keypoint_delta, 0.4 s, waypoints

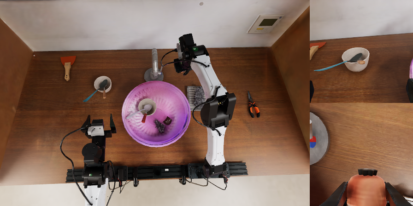R 150 769 500, -6 94 34, 97 -2 23, 34. L -240 735 211, -9 12 99, 99 9 8, 94. Camera 915, 1 93 36, 100 -1 0

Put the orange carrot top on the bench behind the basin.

R501565507500499500491502498 L500500500
